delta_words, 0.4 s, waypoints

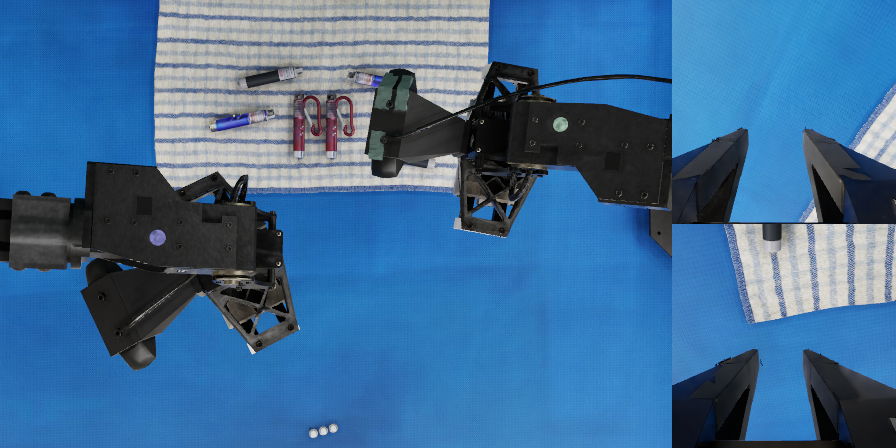R 152 765 62, 1 100 0, 18 -1 98, 23. L -87 730 -48, -12 98 -16, -46 9 88, 29. Camera 860, 1 100 0, 100 -1 0

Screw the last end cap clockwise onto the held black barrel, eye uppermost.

R right 33 up 9 near 4 tipright 1 open 1 L tipaway 0 close 1
